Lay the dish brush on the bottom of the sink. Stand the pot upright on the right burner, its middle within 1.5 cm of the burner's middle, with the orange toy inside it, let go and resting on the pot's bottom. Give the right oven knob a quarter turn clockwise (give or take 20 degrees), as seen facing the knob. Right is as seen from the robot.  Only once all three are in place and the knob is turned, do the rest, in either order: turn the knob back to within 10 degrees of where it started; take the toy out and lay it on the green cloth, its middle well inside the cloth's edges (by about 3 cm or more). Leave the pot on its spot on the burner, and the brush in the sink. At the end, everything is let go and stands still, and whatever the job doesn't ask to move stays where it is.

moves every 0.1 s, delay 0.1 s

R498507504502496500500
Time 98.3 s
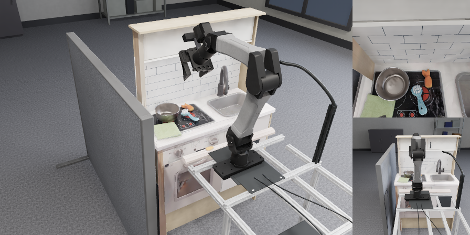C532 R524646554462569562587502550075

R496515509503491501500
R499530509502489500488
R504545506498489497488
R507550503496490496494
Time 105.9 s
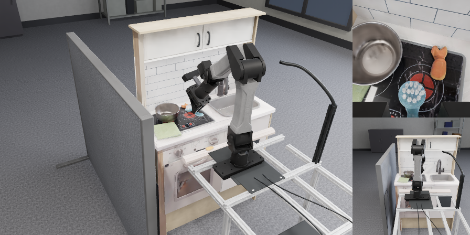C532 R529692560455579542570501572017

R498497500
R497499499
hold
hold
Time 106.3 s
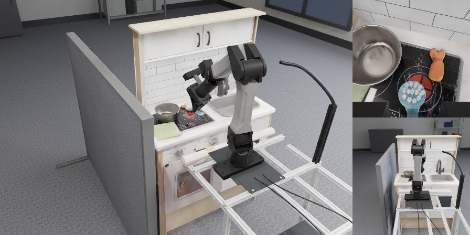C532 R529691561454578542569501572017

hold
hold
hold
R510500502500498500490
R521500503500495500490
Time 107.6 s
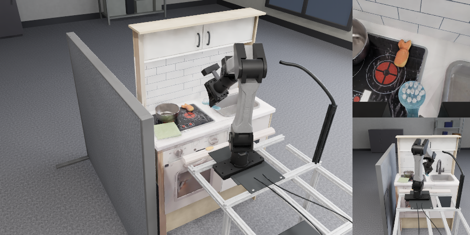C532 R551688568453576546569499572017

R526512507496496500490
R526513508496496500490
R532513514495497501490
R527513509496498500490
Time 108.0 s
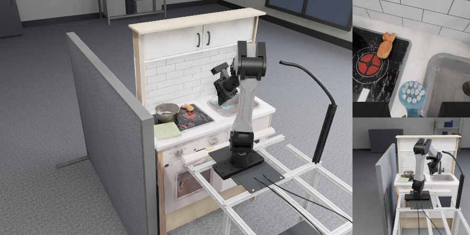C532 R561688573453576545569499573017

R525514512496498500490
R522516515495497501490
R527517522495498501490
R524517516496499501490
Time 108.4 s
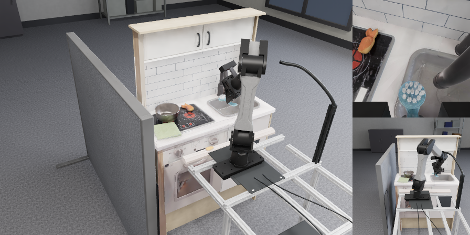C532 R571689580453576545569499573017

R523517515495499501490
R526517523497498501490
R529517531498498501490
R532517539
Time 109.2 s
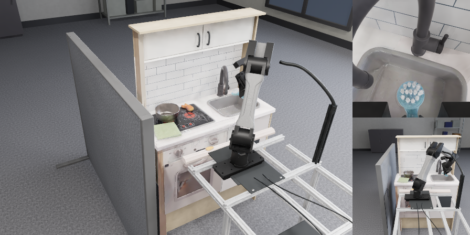C532 R589691600453575546568497573017

R511538514496500500490
R512540519498501498490
R507548517498502499490
R502550512498503499490
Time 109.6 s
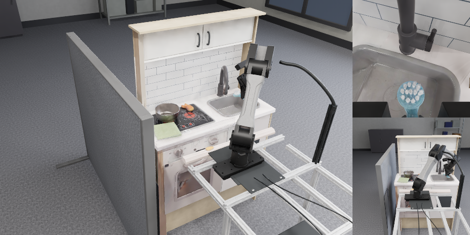C532 R592697604453576546568498573017

R501546511498503499490
R499545509498503499490
R497543505497503499490
R495541503497502499490
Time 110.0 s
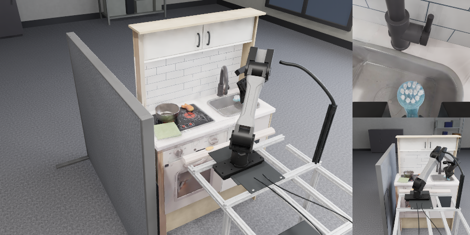C532 R593705608454575547569497572017

R494540501496502499490
R494540497495502499490
R494540495494502499490
R494540494493502500490
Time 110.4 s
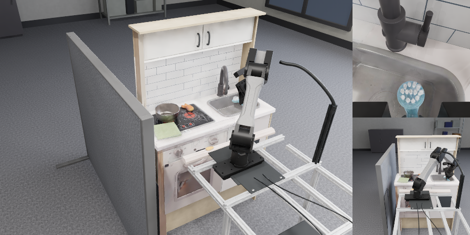C532 R592708610454574549569496572017

R495537494493502500490
R496534493493502500490
R496530493494501499490
R495527492494501500529
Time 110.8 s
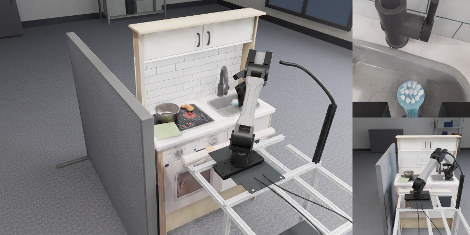C532 R591711609453575547569497572017

R493527490493500501529
R493527489493500501525
R493527490493500501505
R493527490493500501500
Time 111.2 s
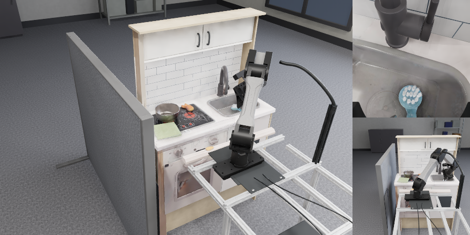C532 R591711609453575547569497572045

R493527490493500501500
R493527490493500501500
R493527490493500501500
R494524490494500501500
R496516492496501500500
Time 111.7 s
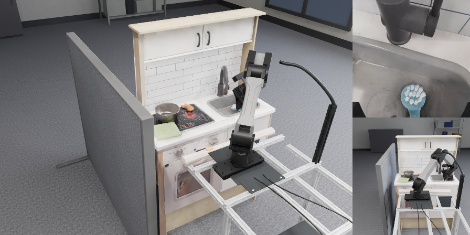C532 R590715608452576545569500573045

R499507495
R502501499
R503498502
R503497503
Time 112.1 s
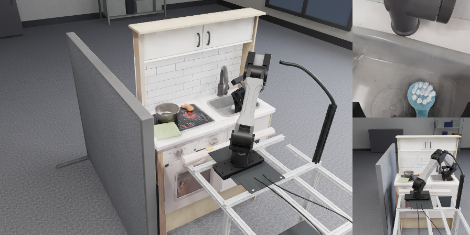C532 R589719606452577542569503572045

R502497503
R501497503
R501497502
R501497502
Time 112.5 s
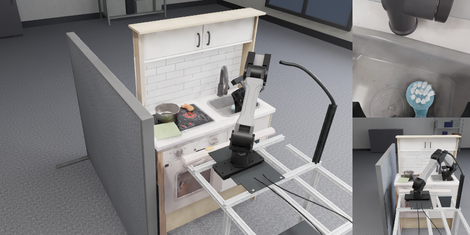C532 R589719606453577542569503572045

R501497502
R501497502
R501497502
R501487497500499501500
R500476492499498502500
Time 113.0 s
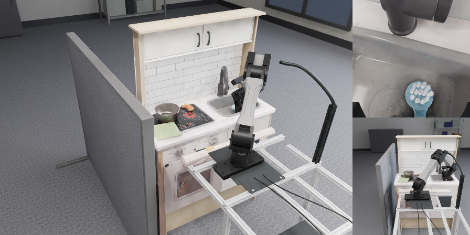C532 R589719606453577543569502572045

R503458489
R505440487
R503429486504500501500
R501426486509502501500
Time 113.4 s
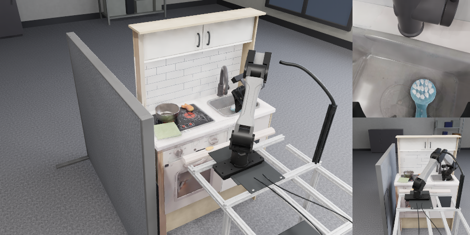C532 R589713603452578540569505572045

R492441476508502501500
R483462467504502503500
R478479465502502504500
R482488476501501504500
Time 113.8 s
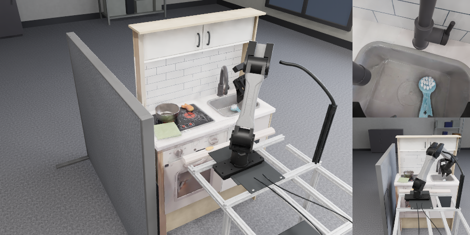C532 R587696595454576546571500571045

R481484479504502503500
R478477482508503502500
R476474478509504502500
R472473482509504502500
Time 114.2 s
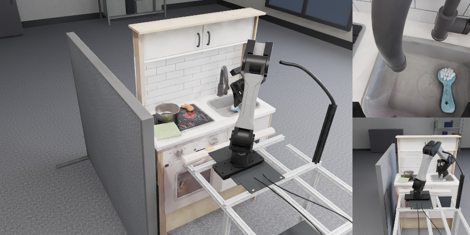C532 R581696583454576546573503568045

R470475487509505502500
R470480488507505502500
R465486492505504503506
R463489497504504503506
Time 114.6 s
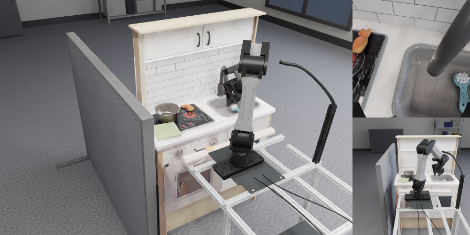C532 R571691576454572551575501566045

R460491500504504503505
R472492502504504502500
R473490508505506502505
R472489513506508502505
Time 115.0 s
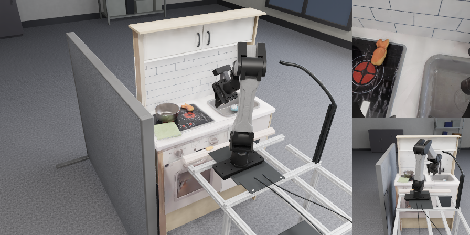C532 R558690574452571553575502566047

R465489515507509502505
R471489512506506502500
R472490511505506502505
R474491510505506502505
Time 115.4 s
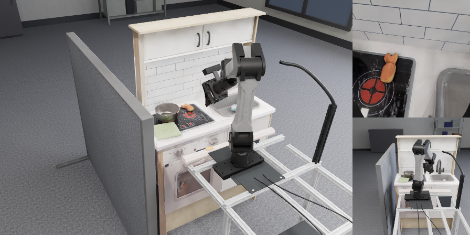C532 R547690576453568556577501563048

R473493508504505502505
R472495504503503502505
R483496504502503502505
R488499502500503501505
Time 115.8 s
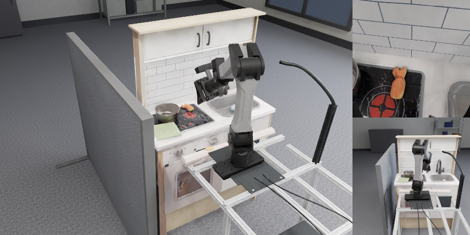C532 R537688578453565560579499562048

R490502500499502501505
R489504498498500500505
R489505497
R490506497
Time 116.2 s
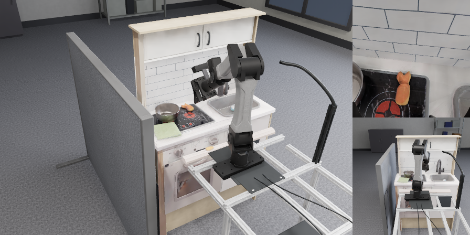C532 R534688577454564561579500561049

R491506498498500500500
R491507497
R492508497497499500500
R495508498
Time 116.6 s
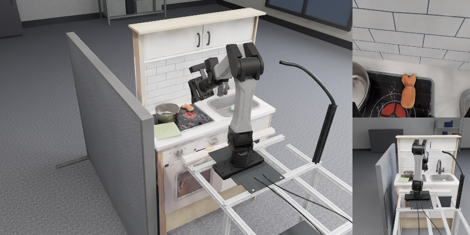C532 R531687577453564561579500562049

R497508498
R498507499
R498506499
R499506499
R499506499
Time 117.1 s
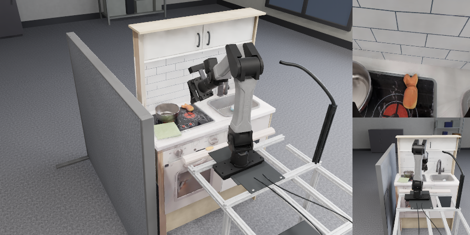C532 R530688577453565560579500562049

R499505499
R499502500
hold
hold
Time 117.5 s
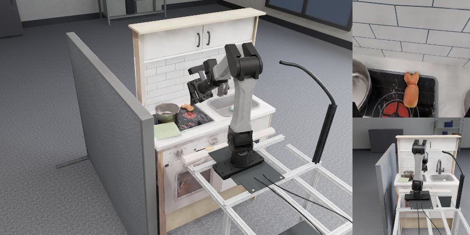C532 R530690576453566559579501562049

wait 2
R496502510502502501500
R492505518504505501500
R487512523505505501500
R487512524506504501500
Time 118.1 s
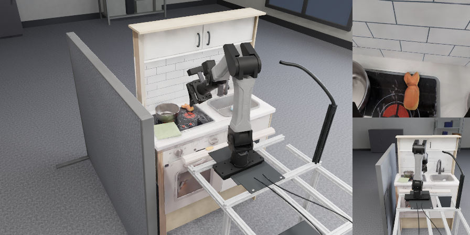C532 R529693577454567558579502561049

R489506523506503501500
R492502522506502502500
R492498521507502502500
R493499519506501502500
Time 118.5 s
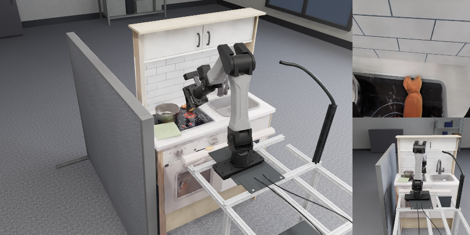C532 R526699581455567559581501559049

R493500515505501501500
R495498513504500501500
R496498510504500501500
R496498508503499501500
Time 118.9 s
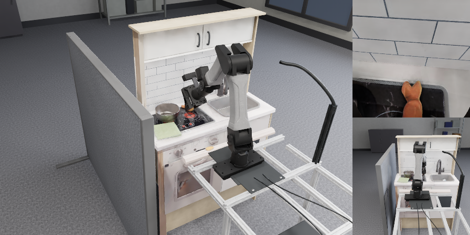C532 R524701583455567560581501559049

R496501506502499501500
R496502505501498500500
R496499504
R497499504
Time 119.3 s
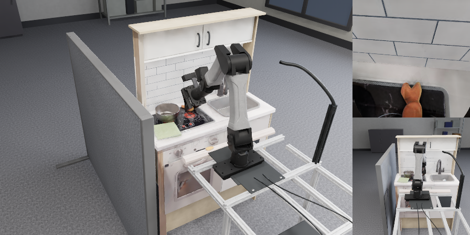C532 R524702584455567560581501559049

R498500503
R498499502
R499499502
R499499502
R499500502
R499500502
R499499502
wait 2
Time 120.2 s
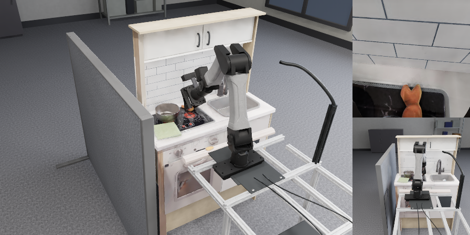C532 R524702585455566560580501559049

hold
R498500499500499501462
R498500497499498501462
R500495494499498501471
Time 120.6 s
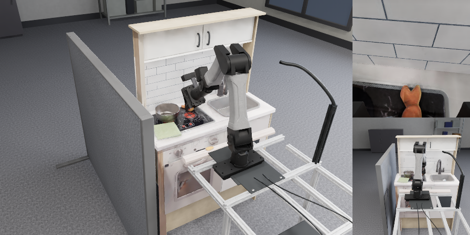C532 R524702585455566560580500560030

R502489490498499501492
R505479487498499500495
R508470484498500500495
R509463486499501501494
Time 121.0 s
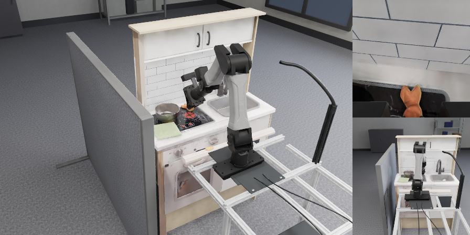C532 R524701584454567559579501561017

R510462490501502501504
R509474491
R507485492
R507491493
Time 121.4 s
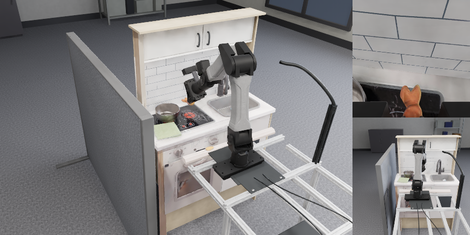C532 R524693582454565561579500561017

R506491494
R506490495
R506489496
R505490497
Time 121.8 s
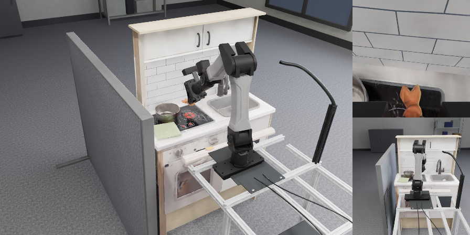C532 R524693581454566559579500561017

R504492499
R503497499
hold
hold
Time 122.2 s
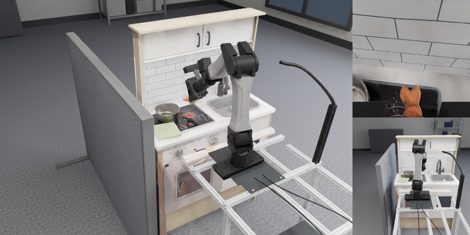C532 R526690581455566560580500560017

hold
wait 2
R502499487497501498500
R504497474494503496500
R504493461492503495500
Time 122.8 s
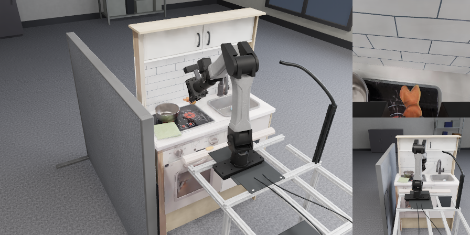C532 R526690580455567560580501560017

R504494452491503494500
R503500447489503493500
R502504445488503492500
R503505445487503491500
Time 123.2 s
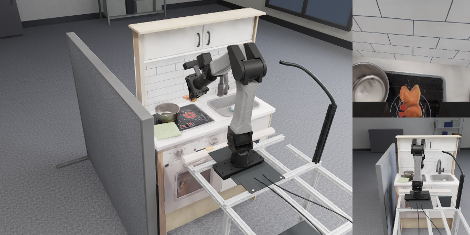C532 R525681569456569558580501559017

R503505451488504491500
R492505461489504491500
R481505470489504490500
R484506481491503491500
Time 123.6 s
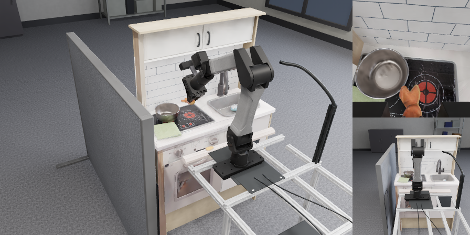C532 R522678556460575552580502559017

R478504497493504493500
R475510507494504493500
R469514510493504492500
R465519512495502494500
